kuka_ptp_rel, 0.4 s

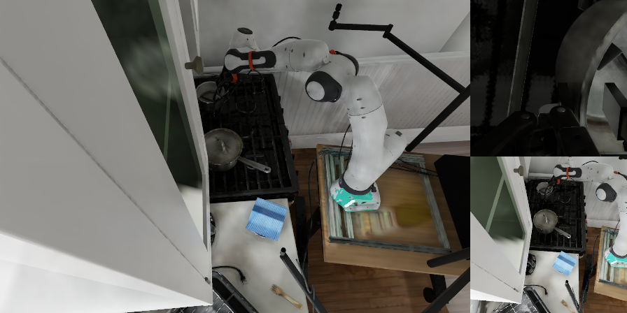R joints -43 42 5 -79 15 130 20, 635 -448 105, 30 11 -95, 88 35 32, 28. Camera 464 556 1129, 5 -51 -86, -99 -10 0

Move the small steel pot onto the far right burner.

PTP_REL {A1 -0.56, A2 -3.13, A3 -0.24, A4 -0.61, A5 -0.19, A6 -2.78, A7 0.25}
GRIP(85.7)
